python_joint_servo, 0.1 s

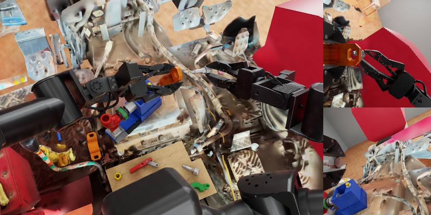R joints -38 -131 52 -140 140 8 1, 419 -325 378, 79 39 -48, -59 26 -76, 22. L joints 55 164 45 -100 92 -24 -15, 430 -213 392, 3 -94 -34, -96 7 -28, 38. Camera 7 4 1167, 41 -16 -90, -38 -93 0
right.servo_j([-0.660, -2.280, 0.903, -2.444, 2.445, 0.136, 0.016])
right.gripper.move(0.022)
left.servo_j([0.963, 2.869, 0.784, -1.743, 1.605, -0.420, -0.260])
left.gripper.move(0.038)

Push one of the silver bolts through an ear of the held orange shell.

right.servo_j([-0.693, -2.293, 0.945, -2.461, 2.473, 0.187, 0.064])
right.gripper.move(0.000)
left.servo_j([0.953, 2.888, 0.800, -1.757, 1.655, -0.383, -0.247])
left.gripper.move(0.000)
